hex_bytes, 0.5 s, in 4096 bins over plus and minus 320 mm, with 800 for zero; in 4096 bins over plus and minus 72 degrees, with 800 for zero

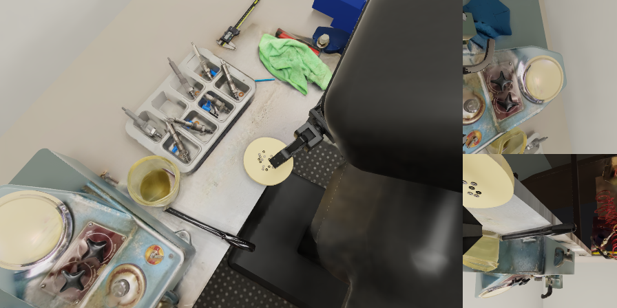R 116 652 178, -78 27 -56, -22 -96 -16, 0. L -216 410 -212, -53 56 63, 77 1 64, 107. Camera 726, 0 96 29, 100 0 0

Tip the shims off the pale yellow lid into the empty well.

82F8147C17857FE7F9E13800800800800800800000
